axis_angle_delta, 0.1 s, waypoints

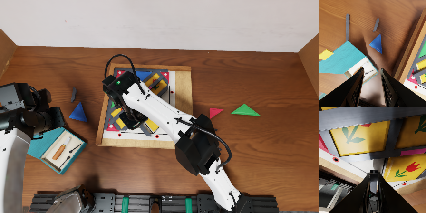R 279 70 108, -8 -9 -99, 65 -76 1, 14. L 267 354 175, 40 15 -90, 37 -93 0, 34. Camera 48 -1 751, 43 -1 -90, 1 -100 2

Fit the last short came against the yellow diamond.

right position: 0.5 0.3 0.9; rotation: 0.46 -0.05 -0.89 3.1; gripper: 0.8
left position: 0.0 0.0 0.0; rotation: -0.45 0.28 -0.85 0.2; gripper: 3.5
